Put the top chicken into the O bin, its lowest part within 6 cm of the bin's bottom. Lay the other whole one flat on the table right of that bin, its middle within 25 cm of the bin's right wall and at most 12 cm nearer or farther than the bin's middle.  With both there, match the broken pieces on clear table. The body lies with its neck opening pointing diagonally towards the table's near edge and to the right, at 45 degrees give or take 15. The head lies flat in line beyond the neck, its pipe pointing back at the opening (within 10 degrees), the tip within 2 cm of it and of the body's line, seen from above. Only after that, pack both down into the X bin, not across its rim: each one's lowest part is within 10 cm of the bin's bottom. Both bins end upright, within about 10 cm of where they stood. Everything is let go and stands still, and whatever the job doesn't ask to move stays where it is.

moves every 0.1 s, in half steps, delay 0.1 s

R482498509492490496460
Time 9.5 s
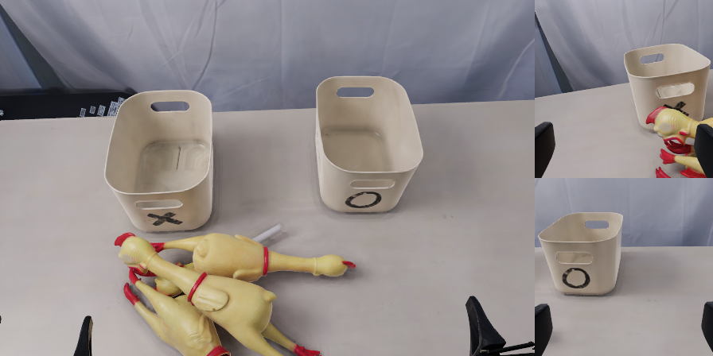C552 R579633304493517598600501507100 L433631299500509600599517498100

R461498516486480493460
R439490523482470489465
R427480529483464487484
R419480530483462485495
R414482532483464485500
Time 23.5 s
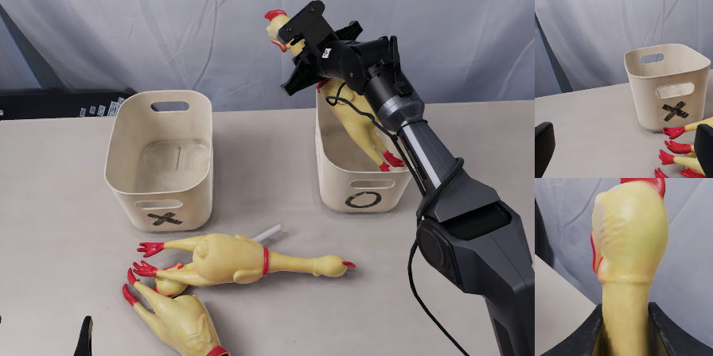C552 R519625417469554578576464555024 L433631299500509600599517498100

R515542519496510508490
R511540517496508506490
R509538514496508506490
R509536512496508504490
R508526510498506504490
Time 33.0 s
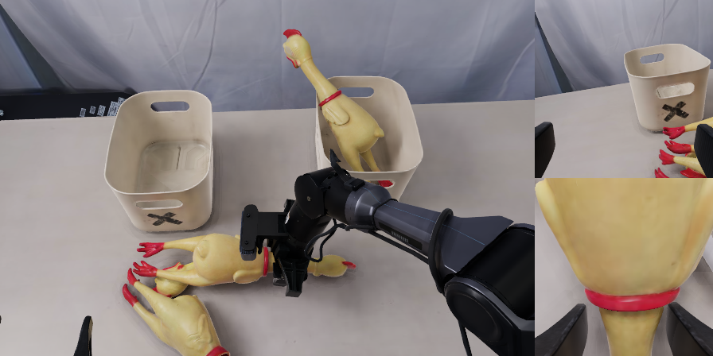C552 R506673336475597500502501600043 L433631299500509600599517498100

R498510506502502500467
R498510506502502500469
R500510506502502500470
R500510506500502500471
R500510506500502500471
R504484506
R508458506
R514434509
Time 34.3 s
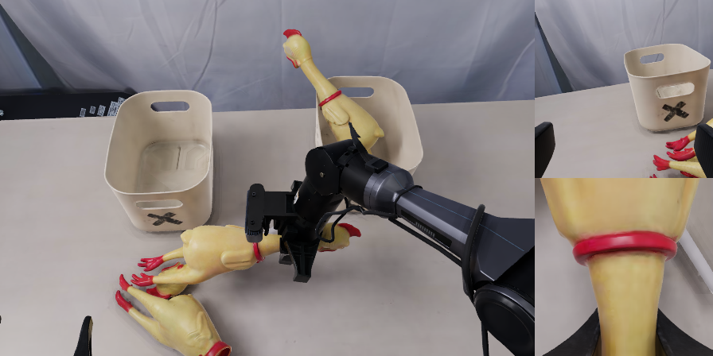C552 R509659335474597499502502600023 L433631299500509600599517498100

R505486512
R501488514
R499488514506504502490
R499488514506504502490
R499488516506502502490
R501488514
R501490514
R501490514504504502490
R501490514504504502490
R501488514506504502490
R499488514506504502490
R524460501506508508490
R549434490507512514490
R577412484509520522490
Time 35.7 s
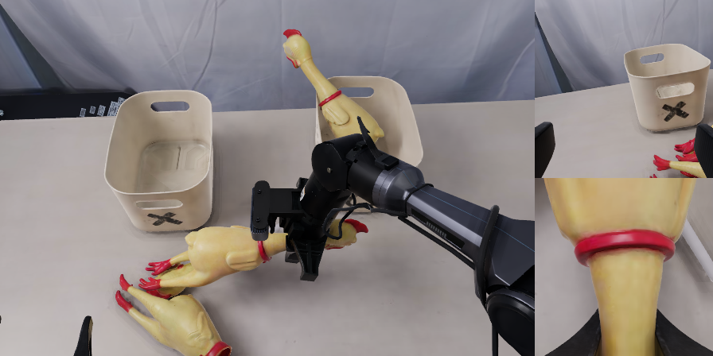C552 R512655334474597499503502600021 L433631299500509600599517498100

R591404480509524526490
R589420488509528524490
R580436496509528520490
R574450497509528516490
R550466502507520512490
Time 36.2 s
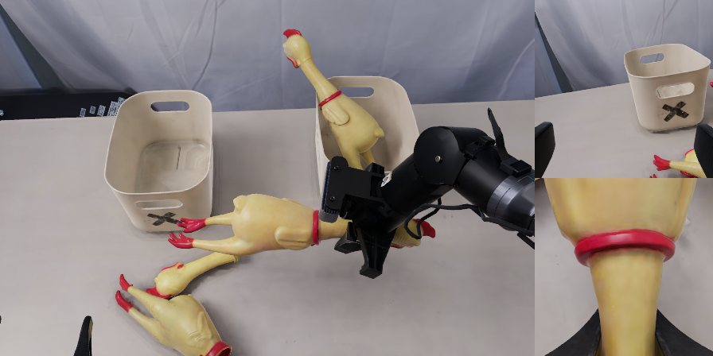C552 R530639330461592509520499598021 L433631299500509600599517498100

R551472512508524510490
R563474521507530512490
R563474523508532510490
R569478533510534510490
R570484541510538508490
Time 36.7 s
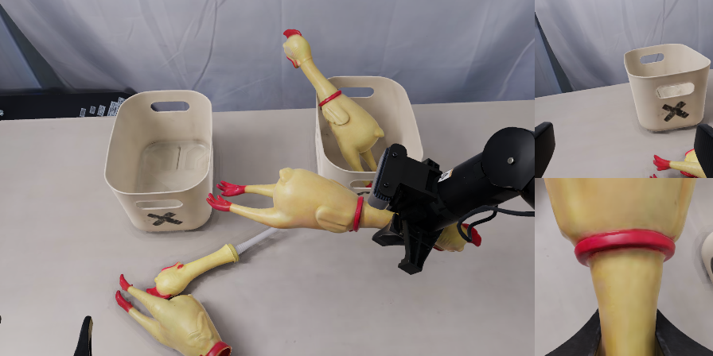C552 R542634330458589519537498593021 L433631299500509600599517498100

R560488541510536508490
R562492547508538506490
R568494553508540506490
R562494551508538504490
R566498555508538504490
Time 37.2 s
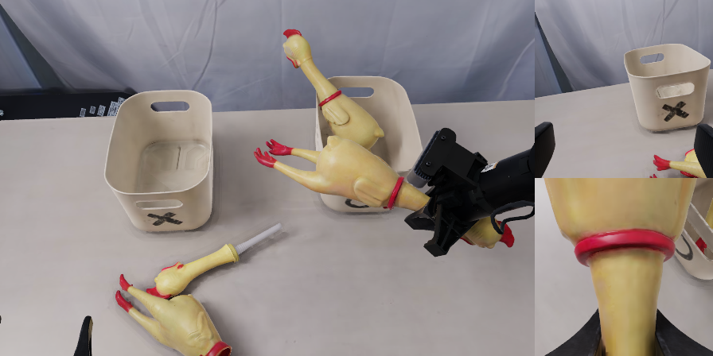C552 R555633337460586531557497582021 L433631299500509600599517498100

R571504557506540504490
R568506555506538504490
R571506557508540504490
R577502560508542504490
R572502555508538504490
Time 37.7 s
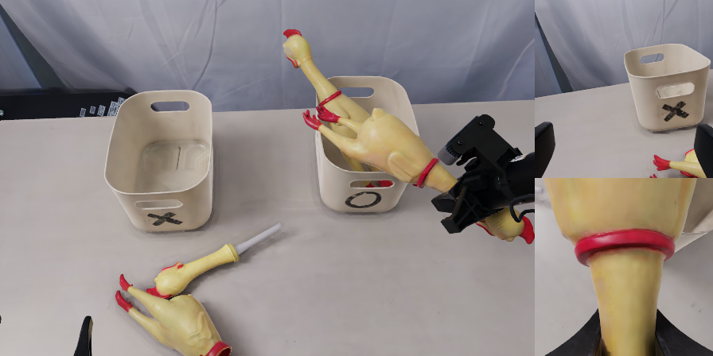C552 R569634346468585542576497564021 L433631299500509600599517498100

R576502556510540504490
R579498560512542505490
R574494555512538503490
R575500558512540505490
R577506562510542502490
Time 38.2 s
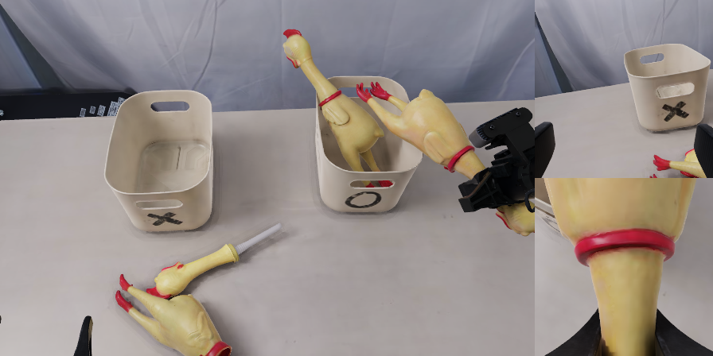C552 R582637353476583550589499545021 L433631299500509600599517498100

R571506557510538502490
R567520557508538502490
R565534557506536500490
R563540559504536498490
R551550556502532498490
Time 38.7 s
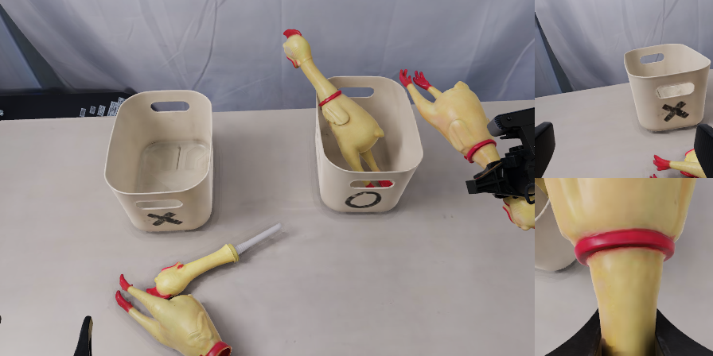C552 R593645361486583554597502522021 L433631299500509600599517498100

R539558556500530496490
R529564555500526496490
R520544545502520496490
R512544543502514496490
R506550542504512496490
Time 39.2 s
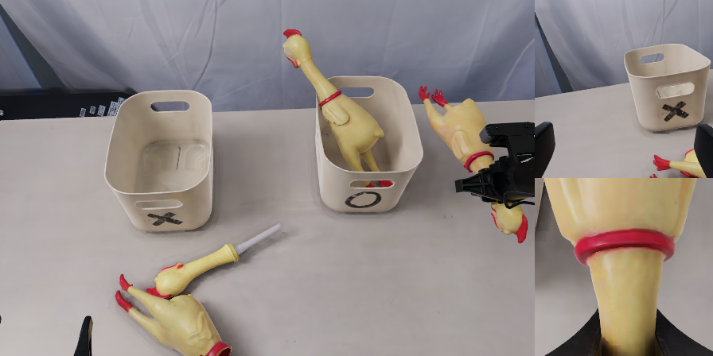C552 R597660367494587550600503507021 L433631299500509600599517498100

R502556544504512496490
R504538536504510494490
R505530532506508494490
R505526530506506494490
R503526530508504496490
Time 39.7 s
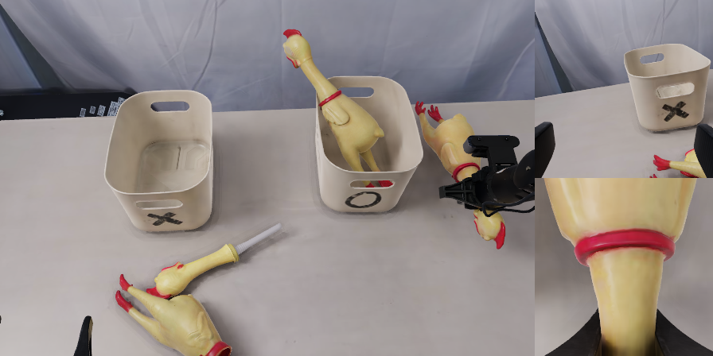C552 R596671370497588547600503501021 L433631299500509600599517498100

R503524528506504496490
R503514526508502496490
R505510522508502496490
R505506522508502496490
R505508520508502496490
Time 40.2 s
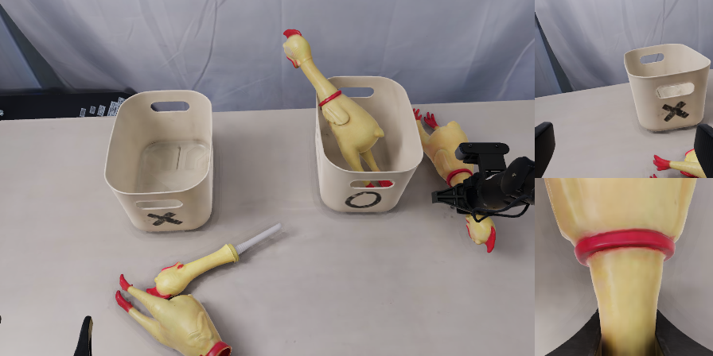C552 R595676371498589546600502500021 L433631299500509600599517498100

R503510518508502496490
R503514516506502498490
R503514514
R503510512
R504508508
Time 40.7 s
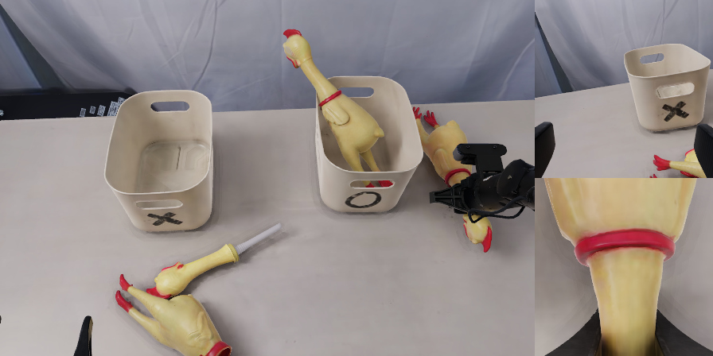C552 R595678372499588548600502500021 L433631299500509600599517498100

R504508508
R504506508
R504506508
R504506508
R504506508
R504506508
R504506508
R504506508
R504506508
R504506506
R502504504
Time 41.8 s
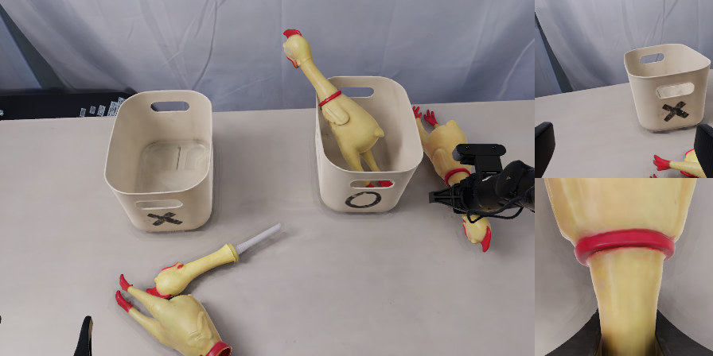C552 R595678373499587549600501500021 L433631299500509600599517498100

hold
hold
hold
R502502502500500498540
R502502502500500498540
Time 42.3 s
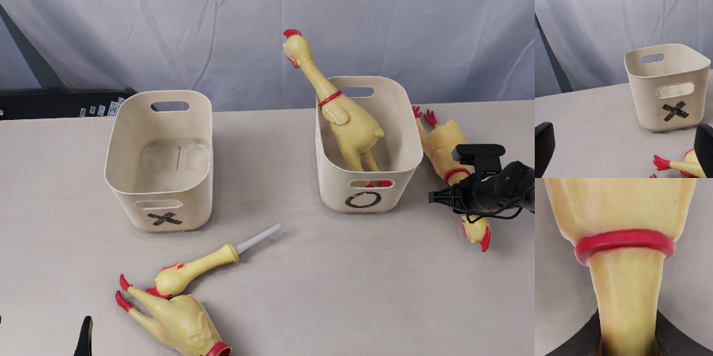C552 R595679373499587549600501500029 L433631299500509600599517498100

R502500502500500500537
R502494504502500500518
R502492504502500498505
R500492504
R500492504
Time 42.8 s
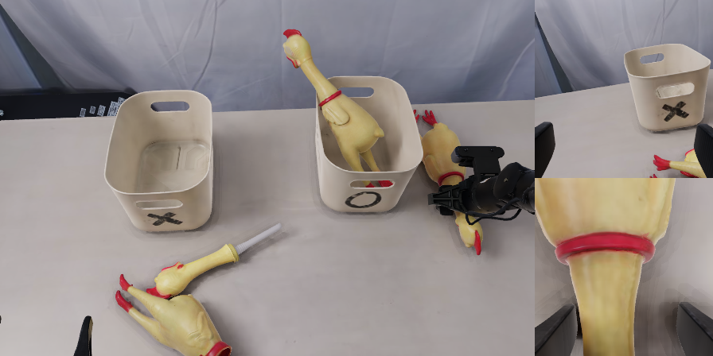C552 R595680373500588548600501499066 L433631299500509600599517498100

R502492504
R502492504
R502492504
R502492504
R502492504
R502492504
R500492504
R500492504
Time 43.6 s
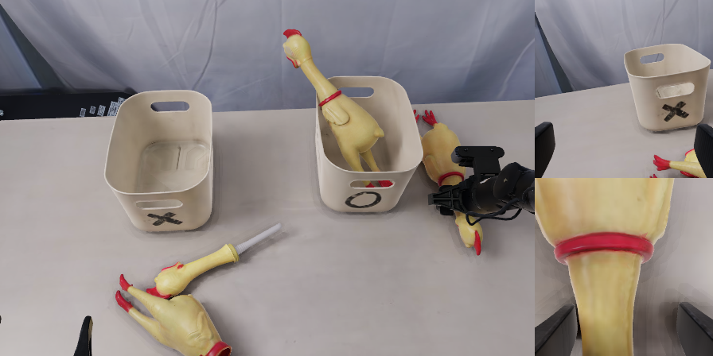C552 R596680373500588548600500499066 L433631299500509600599517498100

R500494504
R500494502
R500494502
R500494502
R500494502
R500494502
R500494502
R500494502
R500496502
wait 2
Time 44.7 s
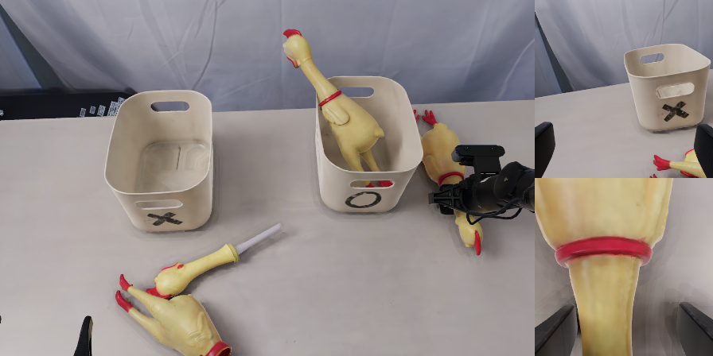C552 R596679373500587549600500499066 L433631299500509600599517498100

hold
R496472492 L496504506488496491460
R495446482 L490510510477494485460
R484434465498500502500 L487512513471492479468
R474440447494498504500 L487514513469490475487
R471460441490498504500 L489514512473490479500
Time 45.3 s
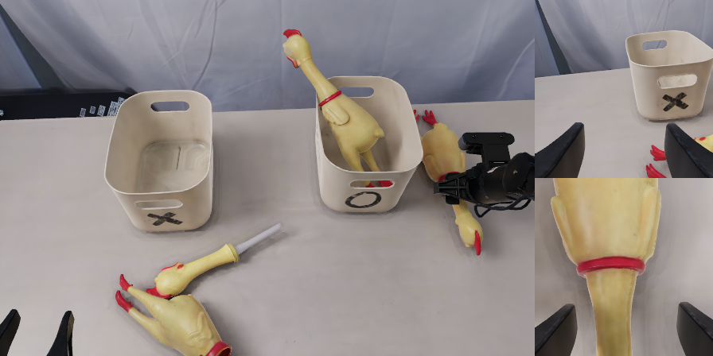C552 R595668372501585552600500499066 L432633301498520598600510500055

R481464433490498504534 L491514512475492479500
R493462428490500502534 L491514512475492479500
R499460426492500502519 L493514512475490479500
R502458424492502502500 L493514512473490479500
R504456422492502502500 L495516514473490479500
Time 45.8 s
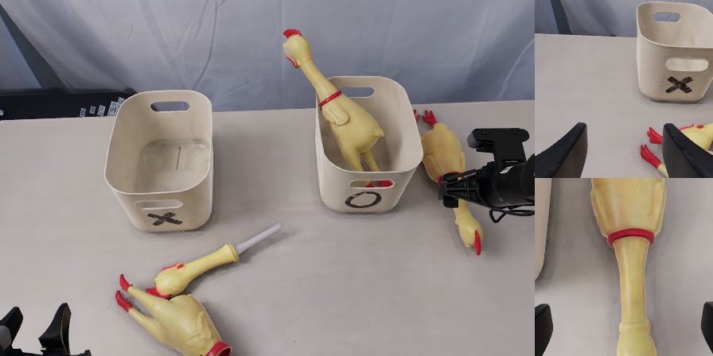C552 R591656362499585552600501501099 L430635303496538592600497506053

R503462426490502500500 L499514514475490479500
R503462426490502500500 L501516514471486475500
R506462424490502500500 L503518516465482474500
R505480440492502502500 L503516512475486483500
R504500462492502502500 L503516512475484483500
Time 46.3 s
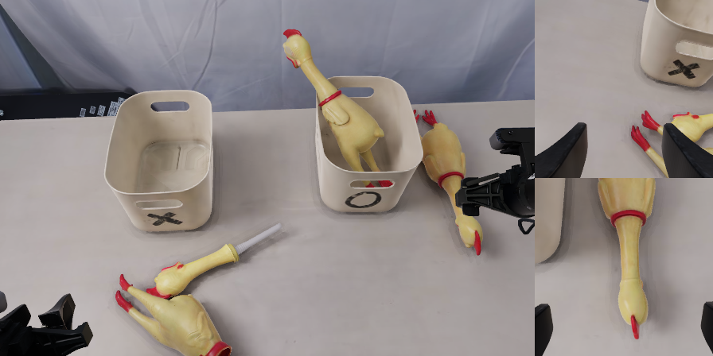C552 R591642349500585552600500500099 L430639307496558581597482517053

R503516476490502502500 L505518516471482483500
R503520482490502502500 L515520519465480476500
R503518484492502502500 L519522521463478476500
R503518484492500502500 L523524519461476476500
R503518484492500502500 L527526517461476478500
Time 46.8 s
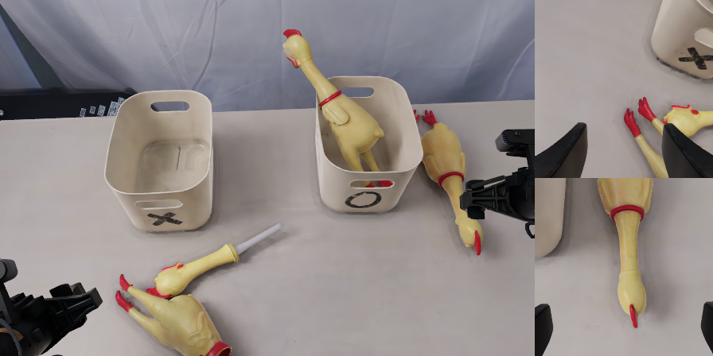C552 R592642348500585552600500500099 L432642310496574568591474533053

R503518486492502502500 L533526516461474480500
R503516486492500502500 L537526514461472480500
R501516486492500502500 L543526514461472480500
R501518486492500502500 L545526512461470480500
R503516486492500502500 L550528510461470480500
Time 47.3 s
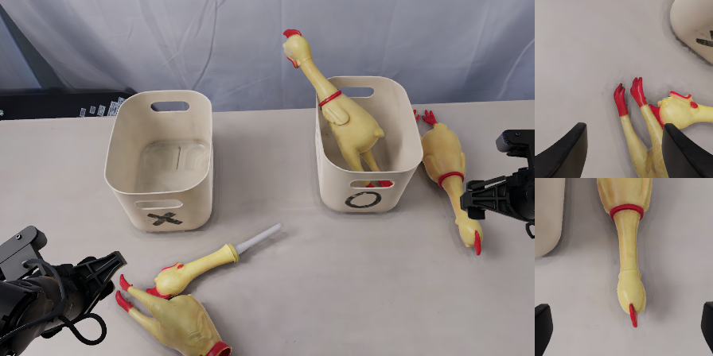C552 R592642348500586552600500500099 L439647315497590544579475556053

R501516486492502502500 L548526510463472480500
R501516486492500502500 L534520504473480487500
R501516486494500502500 L530516501476482489500
R501516486494500502500 L530514501476484489500
R503516486492500502500 L530514503478484491500
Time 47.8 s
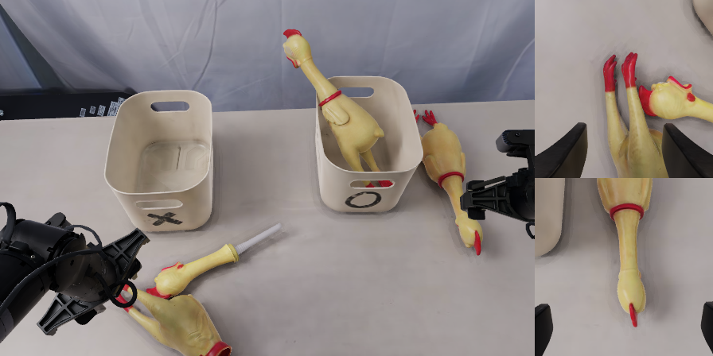C552 R592642348500586551600500500099 L447652318501597524565481573053

R503516488494500502500 L526512499480488491500
R503514488494500502500 L522512497482490493500
R503514488494500502500 L520510497484490493500
R501514488494502502500 L520510497484490493500
R501514488494502502500 L520510497484490493500
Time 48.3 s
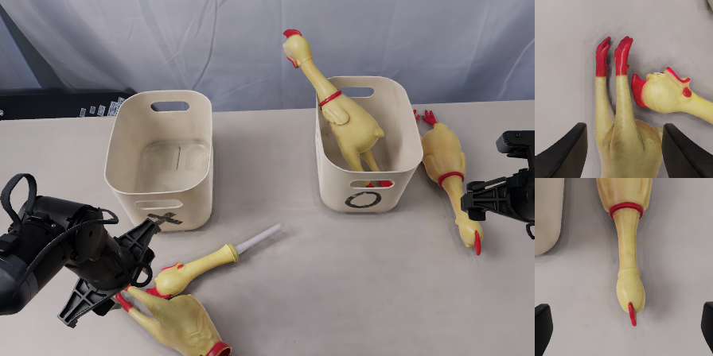C552 R592642347500586551600500500099 L451654319505599515559485580053

R501514488494502502500 L518508497486492495500
R501514488494500502500 L512506495490494498500
R501516488494500502500 L508504494492496498500
R501514488494500502500 L504502494
R501514488494500502500 L504502494
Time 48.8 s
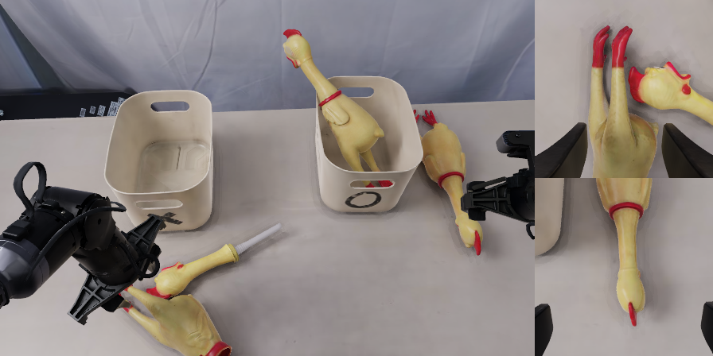C552 R592642347500586551600500500099 L453654320506599511555487582053

R501516488494500502500 L502502492
R501514488494500502500 L502502492
R501514488494500502500 L502502494
R501514488494500502500 L502502492
R501514488494500502500 L502502492
R501516488494500502500 L502502494
R500514490494502502500 L502502494
R500510492 L502502494
R500508494 L502502494
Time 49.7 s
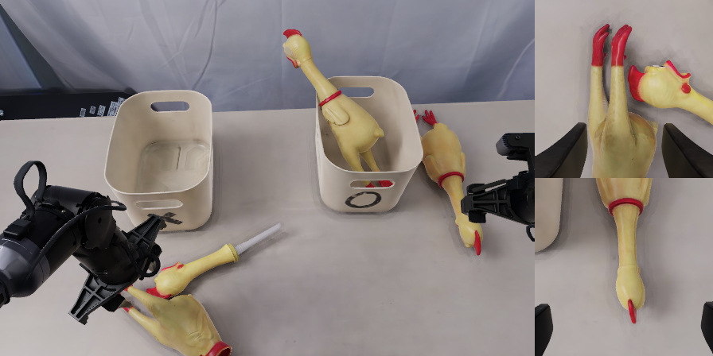C552 R592643347500586551600500500099 L453654320507599511555487582053

R500508494 L502502494
R500508494 L502502494
R500508494 L500502496
R500506496
R500506496
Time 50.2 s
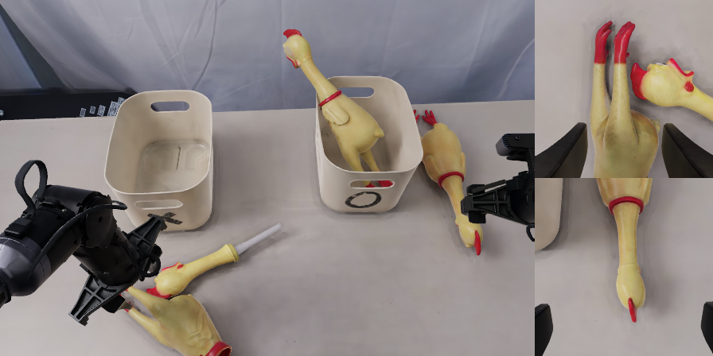C552 R592643346500587550600500500099 L454655319507599509555489583053

R500506496
R500506496
R500506496
R500506496
R500506498
R500506498
R500504498
R500504498
R500506498
R500504498
R500504498
R500504498 L502528502
R500504498 L506558504
R500504498 L506576506
R500504498 L509580512
R500504498 L509566514
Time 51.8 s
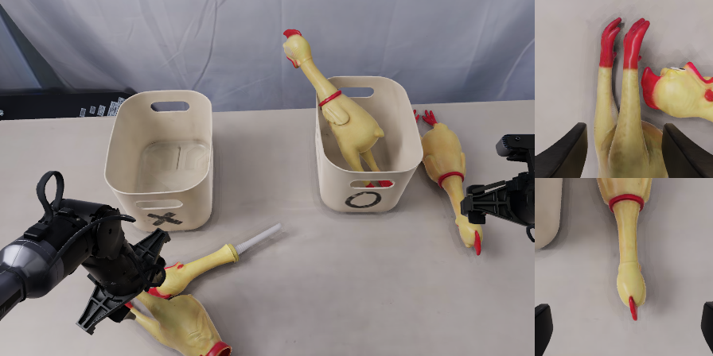C552 R592643346500587550600501499099 L454665318506600506555492583053

R500504498 L507552514506502500500
L505530512506502500460
L506512508506502500460
L504504506504502500463
L502502506504502500481
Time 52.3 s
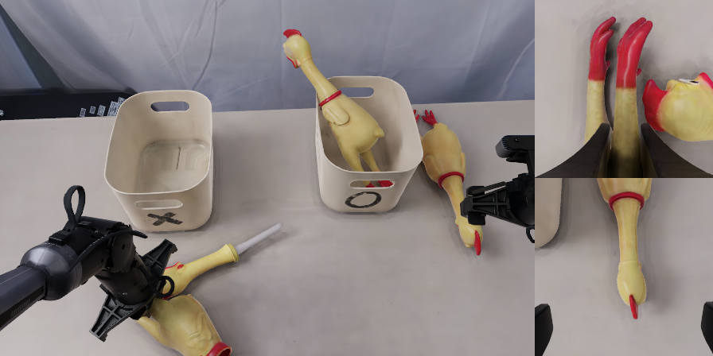C552 R592644346500587549600501499099 L454672319506600507555491583019

L502500506504502500483
L502500506504502500484
L502500506504502500484
L502500506
L495470514
L487442521
L481420525
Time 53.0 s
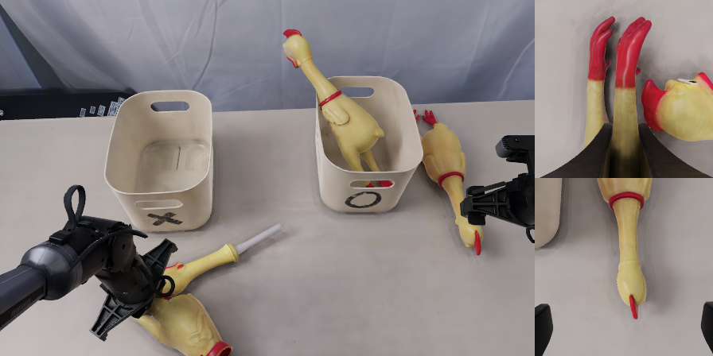C552 R592644346500587549600501499099 L454671320506600507555491583017

L475412521
L479438511
L486464503
L492482500
L494488502
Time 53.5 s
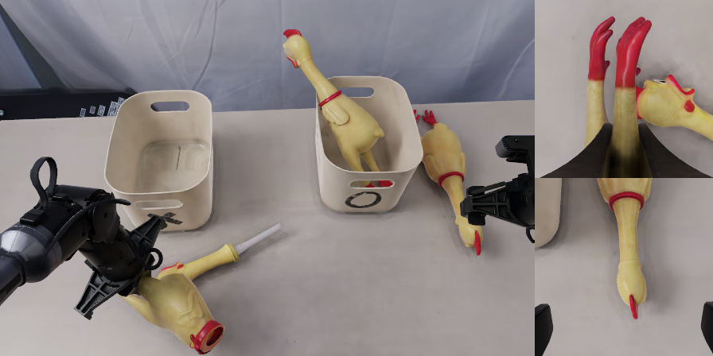C552 R592644346500587549600501499099 L452660323507599508554490583017

L494488504
L494486504
L494486504
L494486504
L494486504
L494488504
L496490504
L498494502
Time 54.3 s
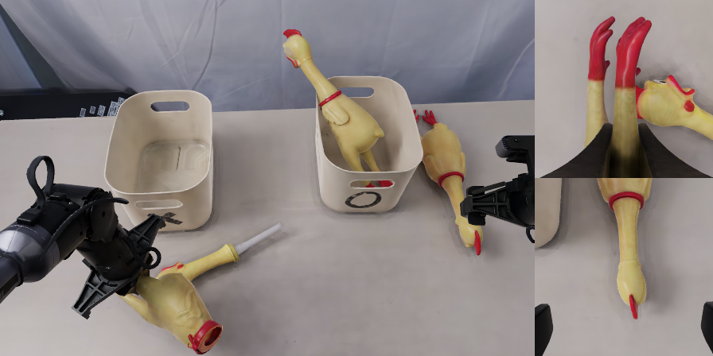C552 R592644346500587549600501499099 L452660323506599508555490583017

L498494502
L498494502
L498494502
L498496502
L498496502
L500496502
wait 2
L473496515
L448496532
L448498532
L444504531
L438506533496504500490
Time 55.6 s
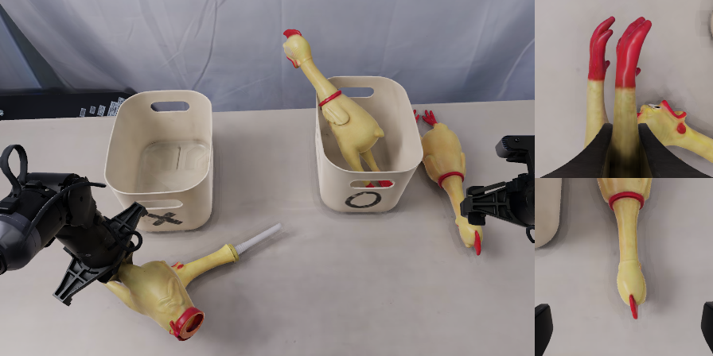C552 R592644346500587549600501499099 L443658328506599510555488583016

L438504535
L436504537
L434506539
L436508539496504498490
L438516543
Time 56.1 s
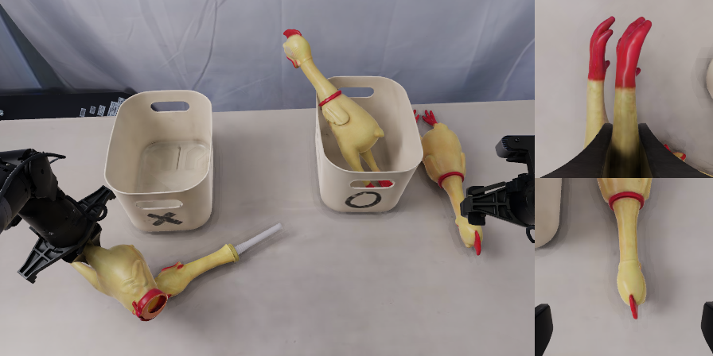C552 R592644346500587549600501499099 L429658336505599509556490582016

L442522547496504498490
L446524548
L450526552496504498490
L456528550
L464526544
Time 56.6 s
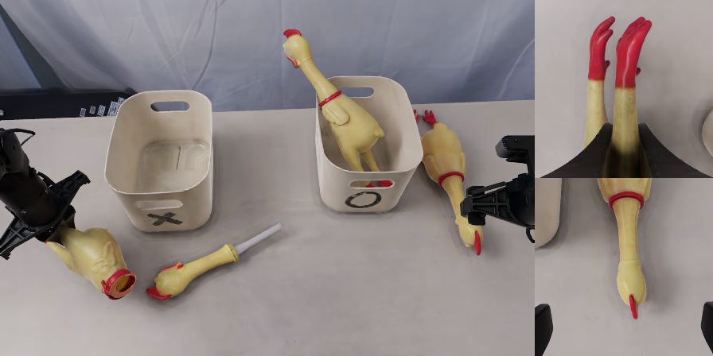C552 R592644346500587549600501499099 L415662348505600507559491580016

L474530533
L485532523496502498490
L491532518
L493528516
L495520512
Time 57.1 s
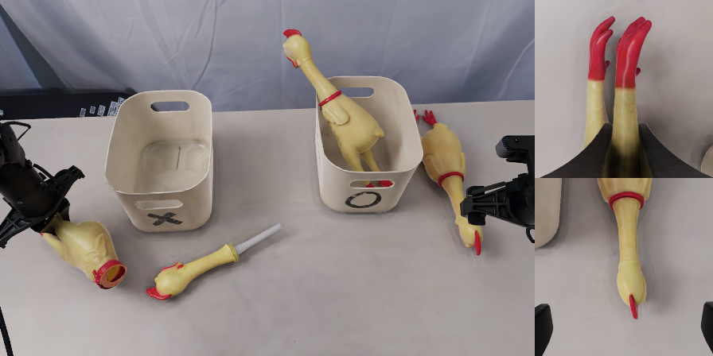C552 R592644346500587549600501499099 L411667352506600506560492580016

L498518508
L500520506
L500522506498500498490
L500526506
L500524506
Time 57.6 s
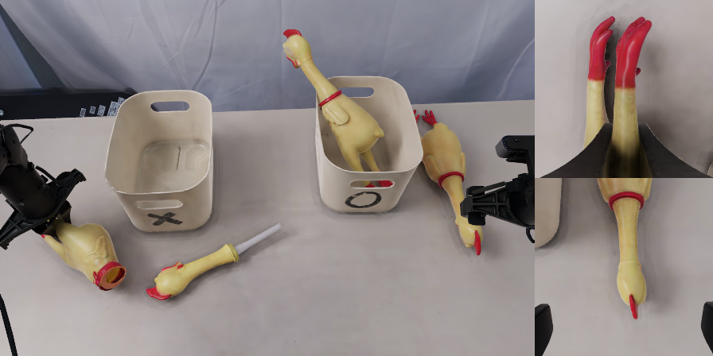C552 R592644346500587549600501499099 L411670353506600503560494580016

L502516506
L502510506
L502508506
L502508506
L502508504
L502508504
L502508504
L502508504
L502508504
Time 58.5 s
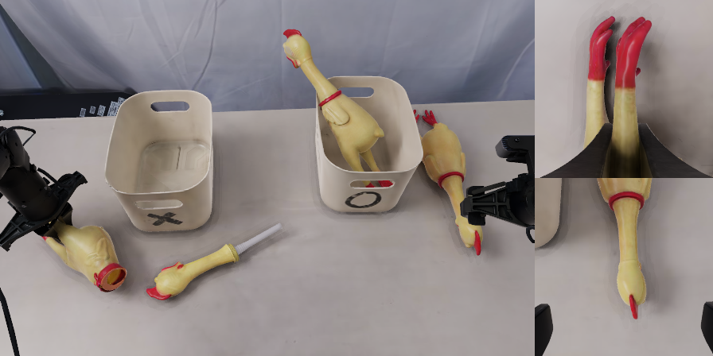C552 R592644346500587549600501499099 L410671353506600503560494580016

L502508504
L502506502
L502504502
L502504502
L502504500
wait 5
L502502500500500500530
L502502500500500500530
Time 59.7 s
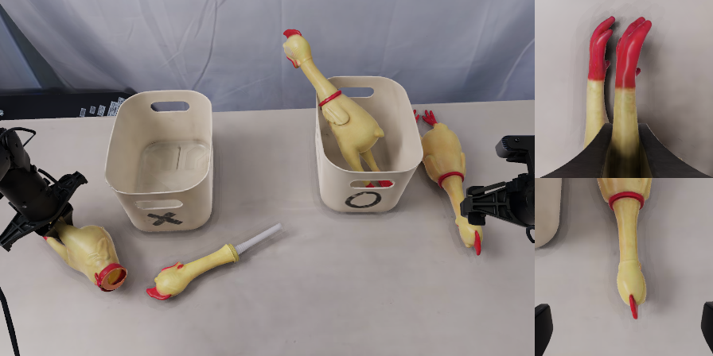C552 R592644346500587549600501499099 L411672353507600504560493580020

L500502500500500500522
hold
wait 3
L502470494502504502500
L506440490506510504500
L517426481508522506500
